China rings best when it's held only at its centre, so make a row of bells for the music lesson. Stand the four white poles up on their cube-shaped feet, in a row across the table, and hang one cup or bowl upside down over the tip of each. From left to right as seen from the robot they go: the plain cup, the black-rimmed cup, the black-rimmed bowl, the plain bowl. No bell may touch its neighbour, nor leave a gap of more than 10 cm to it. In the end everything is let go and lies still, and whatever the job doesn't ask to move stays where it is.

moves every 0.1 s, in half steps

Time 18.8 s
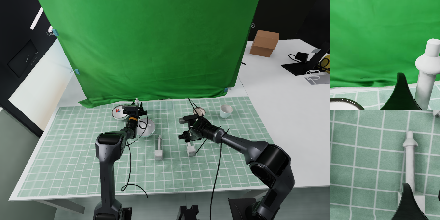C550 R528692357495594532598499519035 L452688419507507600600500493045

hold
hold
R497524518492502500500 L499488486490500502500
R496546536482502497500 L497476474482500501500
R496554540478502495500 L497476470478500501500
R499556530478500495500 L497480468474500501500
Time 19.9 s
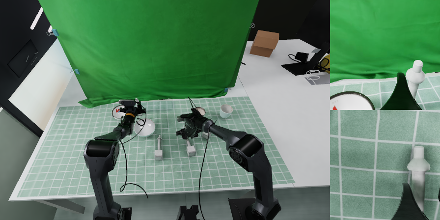C550 R527707366498599514599499516035 L451678412507524597600500493045

R500520500492498498500 L498514496492500502500
R500518500492498498500 L500514496
R500518498492498500500 L500512496
R500518500492498500500 L500510498
R502516500494498500500 L500508498
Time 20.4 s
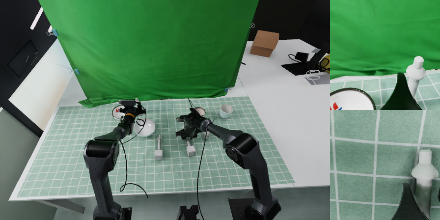C550 R527711366499600510599500516035 L451679411507527596600500493045

R502508498 L500506498
hold
R500500498498498500495
R500500498498498498495
R500500498498498498490
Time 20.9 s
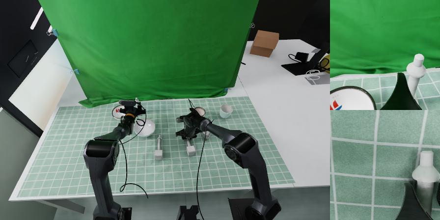C550 R527712366499600508599500516028 L451680411507527596600500493045

R500500498500498500490
R500500498500500500490
R500500498500500500490
R502500498500500500491
R500500498500500500492
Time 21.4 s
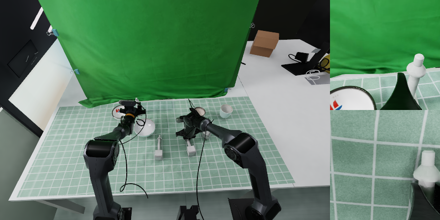C550 R527712366499600508599499516016 L451680411507527596600500493045

R500500498500500500495
R500500498500500500495
R500500498500500500505
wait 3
R496470504512500505500 L483486481496496500500
R490442508524500509500 L466472462492494500500
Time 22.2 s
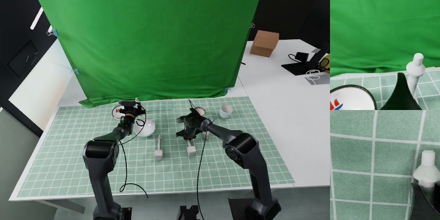C550 R528710366499600509599500516016 L450679409506529596600500493045

R485438511526500511500 L464472464492494500500
R468438535531498517500 L456470458490492502500
R454448552533496522500 L452470450488490501500
R460462548527496519500 L462478458490492502500
R454462554529494521500 L475488477494496500500
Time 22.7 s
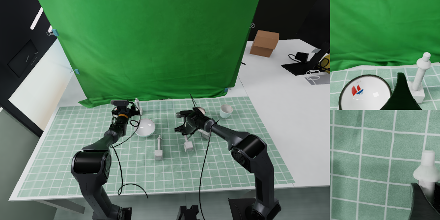C550 R523702371489596524598507517016 L444672401502534594600500498045

R445458562531494523500 L486498493
R449460556529494521500 L492504498
R445456562531492523500 L494504500
R441458567533492526500 L494502500
R445464558529494523500 L494502500
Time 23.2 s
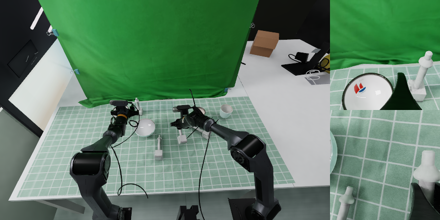C550 R514697381474587541595518524016 L442672400501535594600500499045

R445464564531494523500 L494502500
R443460569535494524500
R451464560529494519500
R451460562535494522500
R447456568539492524500
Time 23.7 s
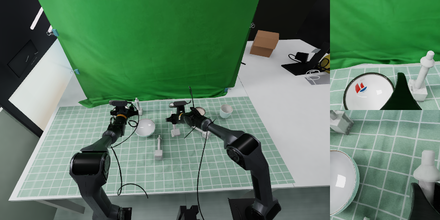C550 R505693391461575554592525531016 L442672400501535594600500499045

R457462556531494519500
R457460558535494518500
R455456564539494518500
R451450572549494520500
R449448572553492520500
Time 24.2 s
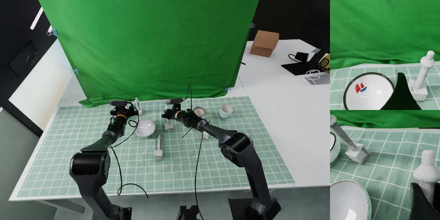C550 R496690402451556567587527541016 L442672400501535594600500499045

R453450566555492519500
R455450560555492517500
R459452554555492513500
R464452550555494513500
R468454543555496513500
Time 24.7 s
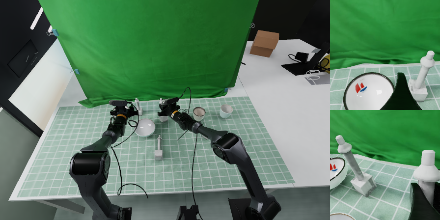C550 R488687413443528578582518554016 L442672400501535594600500499045

R472456537555496513500
R479458529555498513500
R483462523555500513500
R489470516553502512500
R494478510549502512500
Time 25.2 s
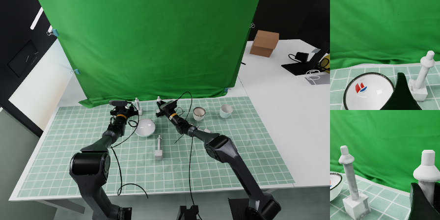C550 R485686418441499581581504559016 L442672400501535594600500499045

R496484506534500512500
R496486502522500509500
R498488502514500507500
R498494502512500505500
R498498502510500502500
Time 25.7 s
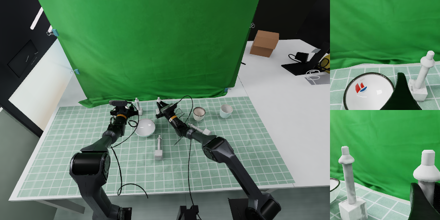C550 R485687418442489581581501559016 L442672400501535594600500499045

R498502502508500502500
R498502502506500502500
hold
hold
hold
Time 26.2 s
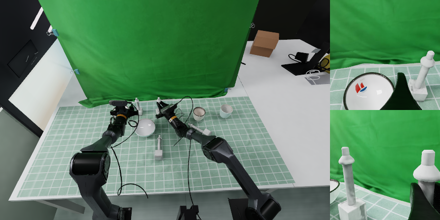C550 R484687419442486580581501559016 L442672400501535594600500499045

hold
hold
R500502500502500500530
R500502500500500500530
R500500500500500500519
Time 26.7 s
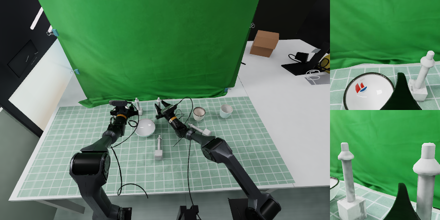C550 R484689419442487580581501559044 L442672400501535594600500499045

R500490500
R500490500
R500490500
R500490500
R500492500
R500492500
R500492500
R500494500
R500496500
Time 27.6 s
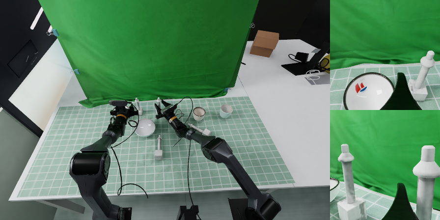C550 R484688419442486580581501559045 L442672400501535594600500499045

hold
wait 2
R509486486490500494500 L528514495488504495500
R517470475483500485500 L555528488478508493500
R519468473481500485500 L561530487476508491500
R529464477481502485500 L571526483474510491500
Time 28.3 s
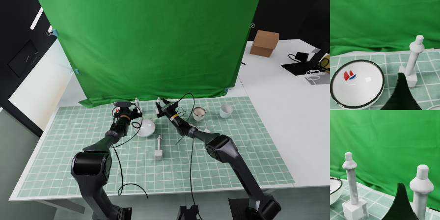C550 R487682415442495581581500559045 L448678398505545589600497496045

R539470482479504485500 L573522481472508489500
R539482488481504487500 L565516483476508489500
R556486503484508489500 L567516475474508491495
R569488513486510491500 L569518469472506491495
R567494515488510493500 L563514471474508495500
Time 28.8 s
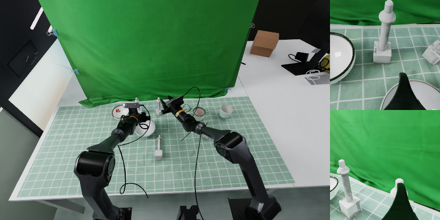C550 R496674414445506583583500555045 L461685392513562577599490492041

R573496521488512493500 L562512467474506497500
R577498524490514496500 L560510463474506497500
R575502521490514496500 L556510462474504497500
R581500522490514496500 L554508456474504499500
R585498520490514496500 L554508450472502501500
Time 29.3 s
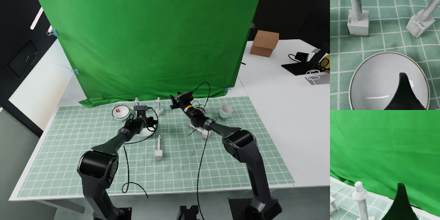C550 R509671418452511587587499549045 L471689385515575565599487491041

R581496520490514498500 L550506450474502501500
R553500512492510500500 L549504442472502505495
R526508505494504500500 L549504434468500507495
R508514498 L541498446474500505500
R504518498 L535496442474498507500
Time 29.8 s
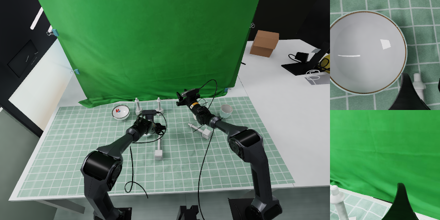C550 R519668421457513589590499543045 L481693371513588545599489494036

R504516498 L529494441476498509500
R504514498 L529494441478498509500
R504512500 L520492459486500507500
R502508500 L514488467488498507500
L511486470490498508500
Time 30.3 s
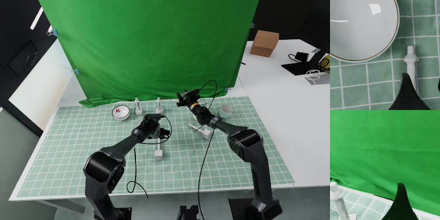C550 R519670421457514589590500543045 L484694362507594533600494497036

L511486470490498508500
L509486472492500506500
L509488478494500504500
L509488480494500504500
L509486482496500504500
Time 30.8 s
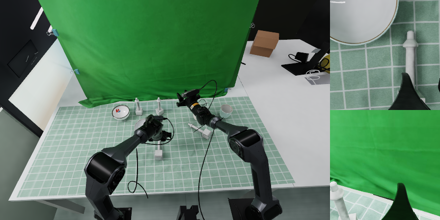C550 R519670421457515589590500543045 L485694357503596527600498499036

L509486480496500504500
L509486482496500504500
L506486490
L504486496
L504488498
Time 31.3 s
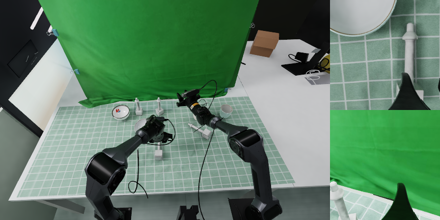C550 R519670421457515589590500543045 L486694354501597524600499499036

L504488498
L504488498
L504490500
L502492500
hold
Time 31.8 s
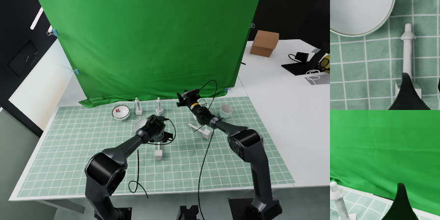C550 R519670421457515589590500543045 L487692354501597524600499499036

hold
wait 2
L500530506488500499500
L499556512476500501500
L498560510474500501500
L496564506474500501500
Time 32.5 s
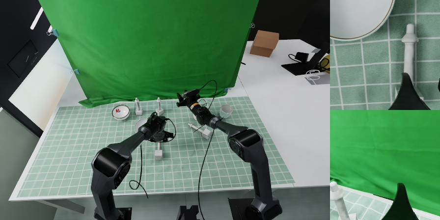C550 R519670421457515589590500543045 L487698356500599517600500499036

L498558504476500499500
L498554504478500499500
L498544502482500499500
L498538500484500499500
L498532500486500499500
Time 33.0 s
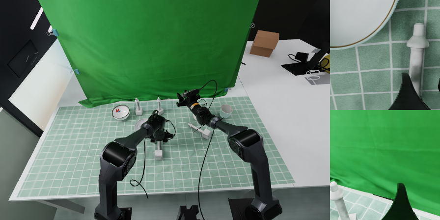C550 R519670421457515589590500543045 L487706357500600506600500499036

L498530500488500499500
L498530498490500500500
L498530498490500500500
L498528498488500499500
L498526498490500500500
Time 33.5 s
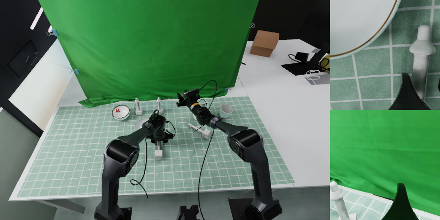C550 R519670421457515589590500543045 L487710358500600501600500499036

L496520498492498500500
L496516496494498498500
L498512498494498498495
L498512496494500498495
L498510496496500500490
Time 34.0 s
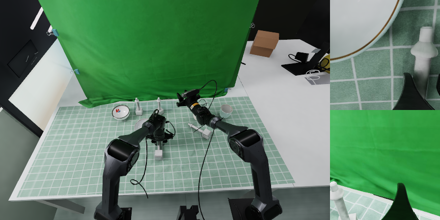C550 R519670421457515589590500543045 L487711358500600499600500499030

L496510496496500500490
L496510496496500500490
L498508496496500500490
L498504498498500500490
L500502498500500500492
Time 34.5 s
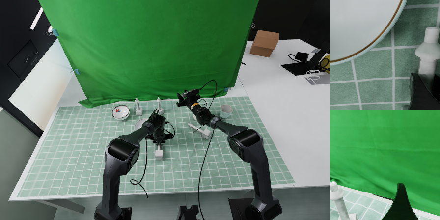C550 R519670421457515589590500543045 L487712358501600498600499499016

L500502498500500500493
L500502498500500500495
L500502498500500500505
hold
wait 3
R530492501498506500500 L502478502510500498500
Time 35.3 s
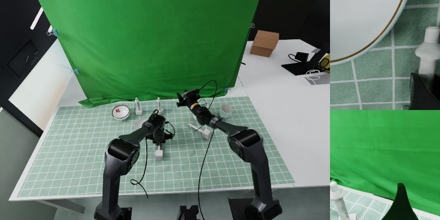C550 R519670421457515589590500543045 L486712357501600498600499499016

R560486503496510498500 L506454504520500497500
R580480504494514498500 L508438510528502495500
R592468504496516498500 L521436531534504492500
R592464502496516500500 L528444547535506488500
R586466500496514500500 L532456553533506485500
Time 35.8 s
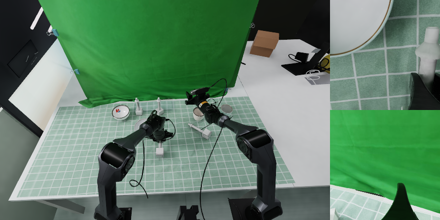C550 R535668421465520592594500535045 L489704360505599512600495498016

R588468498496516500500 L535460560535506486500
R590470494496516500500 L539460564535508484500
R586470492496514500500 L541460564535508484500
R587470490496516500500 L543458570537510484500
R589470488496516500500 L547458574537510484500
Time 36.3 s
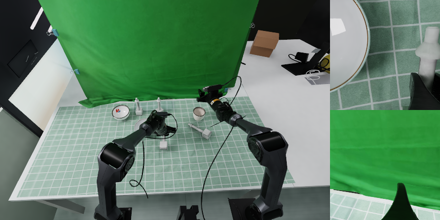C550 R551664421474523594596500526045 L494701369514595528599487493016

R585472488496516500500 L549458574537510484500
R556478491498510500500 L552458580539508482500
R530484495 L558458585541508480500
R510488496 L551460572537508482500
R504490498 L553458574539508484500
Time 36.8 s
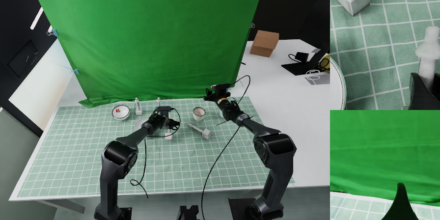C550 R561662419481526595598500520045 L502698383525585546597480485016

R504490498 L554454579541510484500
R504488498 L547456568537508486500
R502490498 L549454572541510486500
R502494500 L553450576545508484500
L545454562537508486500
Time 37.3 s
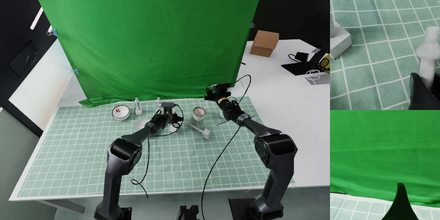C550 R561660419481525595598500520045 L510695396535570563594476475016

L547452562541508488500
L549450564545510488500
L553446572553510486500
L553444572557510489500
L549444566558510491500
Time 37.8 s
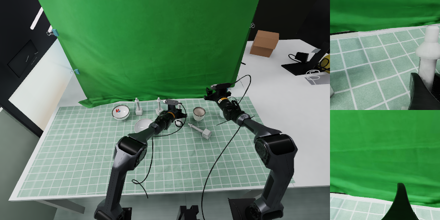C550 R561660419481525595598500520045 L518692408542549576591479463016

L545446560558510493500
L542448552558508493500
L540450548558508495500
L538454540558508495500
L536456536558506495500
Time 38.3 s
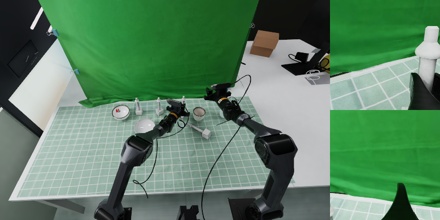C550 R561660419481525595598500520045 L524690418547521586588490454016

L531466527554504492500
L527472521550504492500
L520472511534504494500
L514480505522504495500
L512486503514502497500
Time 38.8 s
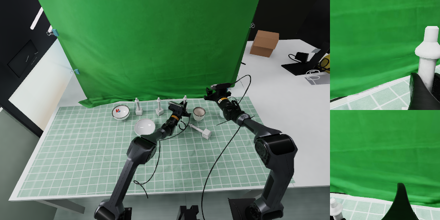C550 R561660419481525595598500520045 L527690421548501587587498452016

L510492502510502498500
L510496500508502498500
L510502500508502498500
L510506500506502498500
L510506500
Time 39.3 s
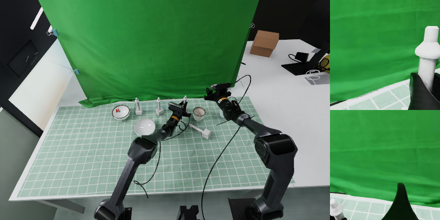C550 R561660419481525595598500520045 L527690421548496587587499451016

L508506498
L508506498
L508506498
L508506498
L508506498
L508506498
L506506498
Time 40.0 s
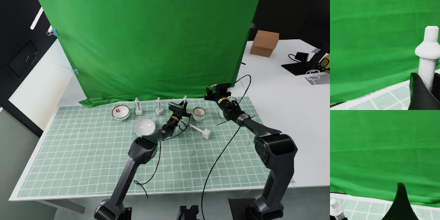C550 R561660419481525595598500520045 L527690422549495587587499451016

L506504498
L504504498
L504504498
L504504498
L504504498
L502504498
L502504498
L502504498
L502504498
L502504498
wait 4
L502502498500500500530
L500504500500500502530
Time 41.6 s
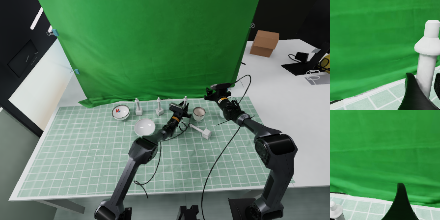C550 R561660419481525595598500520045 L529693421550498587587500450034

L498496500502500500519
L490472508506498496500
L488464509508498494500
L490464508508498496500
L492466506508498496500
